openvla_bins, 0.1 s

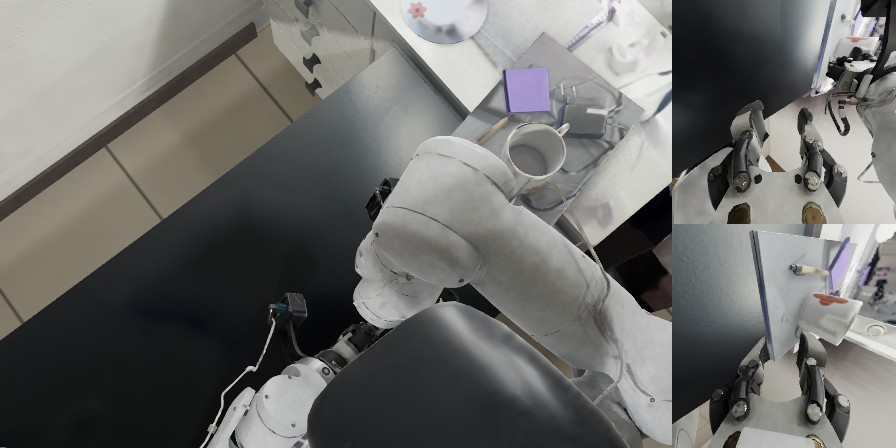R 201 -14 1177, 49 -39 78, 44 -66 -61, 41. L 57 157 1128, 54 -36 76, 45 -64 -62, 43. Camera 1206, 0 -23 -97

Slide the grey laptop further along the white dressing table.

128 129 132 128 128 127 84 124 132 126 126 126 128 94
